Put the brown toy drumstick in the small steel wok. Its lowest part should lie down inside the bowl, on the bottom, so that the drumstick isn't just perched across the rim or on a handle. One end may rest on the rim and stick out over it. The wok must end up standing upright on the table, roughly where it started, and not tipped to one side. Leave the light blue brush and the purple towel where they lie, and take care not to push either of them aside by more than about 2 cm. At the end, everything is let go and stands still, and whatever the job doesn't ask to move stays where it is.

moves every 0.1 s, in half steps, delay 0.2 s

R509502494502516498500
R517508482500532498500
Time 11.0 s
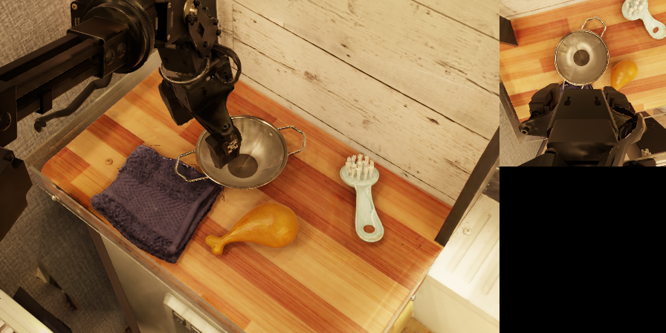C556 R488624343512599506438503578056

R525510474499536496500
R530512469499536496500
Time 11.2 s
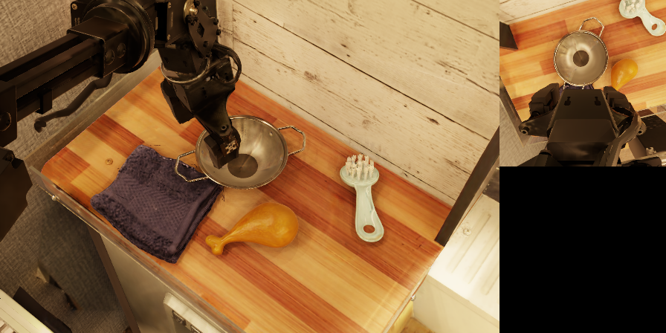C556 R488624343513599506444502583056

R534512466499538496500
R534512466499538496500
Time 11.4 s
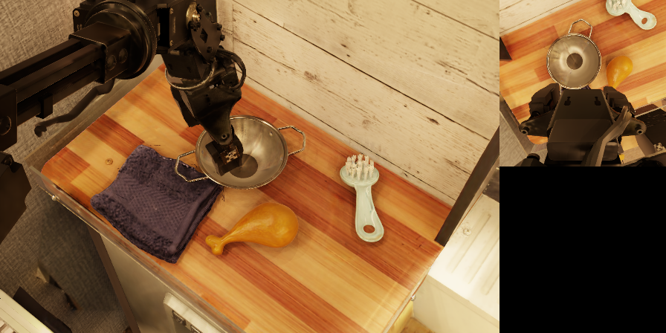C556 R490624342515599505454503589056

R534514466499538496500
R532516467502538498500
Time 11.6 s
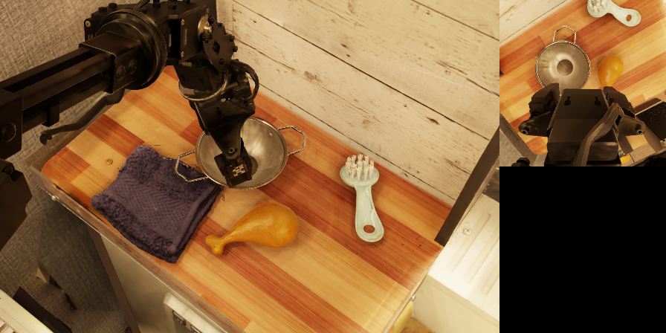C556 R493625339518598503466503594056

R530518467500538498500
R528520470499536496500
